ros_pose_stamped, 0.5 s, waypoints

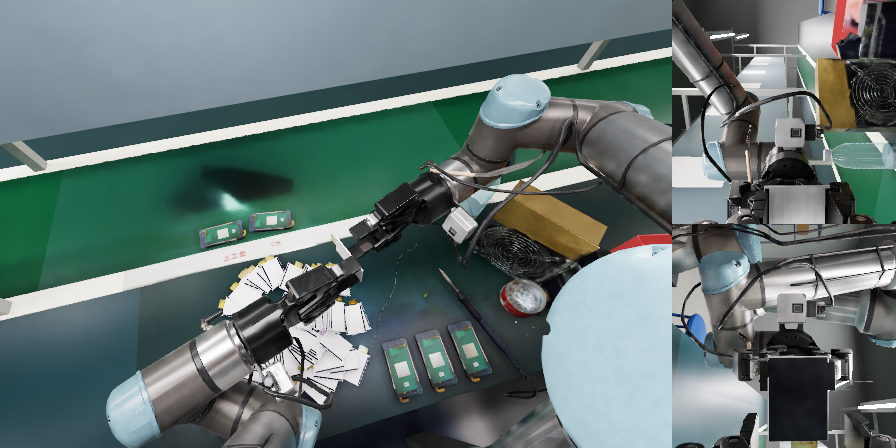R 421 -62 311, -34 94 0, 0 0 100, 61. L 378 -40 310, 33 -94 -1, 0 0 -100, 44. Camera 224 23 735, 48 -13 -87, -26 -97 0
right_pose: {position: {x: 0.4206, y: -0.0615, z: 0.3114}, orientation: {x: 0.120, y: -0.695, z: -0.698, w: 0.121}}
right_gripper: {position: 0.0606}
left_pose: {position: {x: 0.3784, y: -0.0399, z: 0.3099}, orientation: {x: -0.120, y: 0.699, z: -0.695, w: 0.118}}
left_gripper: {position: 0.0442}

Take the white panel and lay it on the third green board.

right_pose: {position: {x: 0.4180, y: -0.0556, z: 0.3113}, orientation: {x: 0.120, y: -0.696, z: -0.697, w: 0.122}}
right_gripper: {position: 0.0604}
left_pose: {position: {x: 0.3808, y: -0.0468, z: 0.3102}, orientation: {x: -0.121, y: 0.699, z: -0.695, w: 0.118}}
left_gripper: {position: 0.0339}
